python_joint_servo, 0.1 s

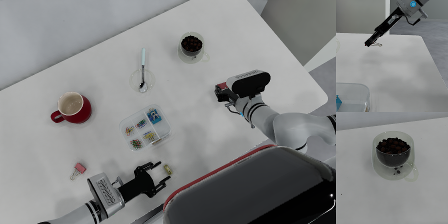R joints -1 93 -155 -110 -31 69 97, 301 -285 66, 68 -19 -71, -27 -96 0, 31. L joints -12 -106 125 47 -122 -66 128, 193 26 57, -1 -90 -44, -100 1 0, 41. Camera 124 46 806, 27 -18 -95, -55 -83 0
right.servo_j([-0.019, 1.620, -2.698, -1.917, -0.538, 1.210, 1.698])
right.gripper.move(0.031)
left.servo_j([-0.215, -1.853, 2.189, 0.826, -2.126, -1.145, 2.238])
left.gripper.move(0.041)

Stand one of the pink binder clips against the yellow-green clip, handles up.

right.gripper.move(0.000)
left.servo_j([-0.195, -1.824, 2.195, 0.888, -2.123, -1.134, 2.205])
left.gripper.move(0.042)
